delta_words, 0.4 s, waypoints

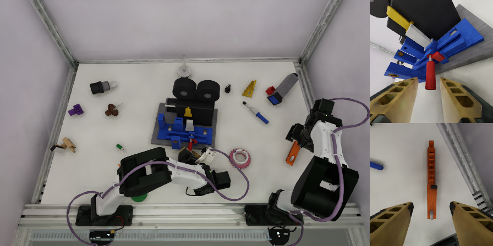R 424 872 405, 15 97 20, 84 -2 -54, 63. L -3 922 393, -25 34 91, 68 73 -8, 39. Camera 966, -2 87 49, 100 2 0

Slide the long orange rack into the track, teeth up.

R ccw 1 close 1 L right 2 cw 1 tipright 2 close 39
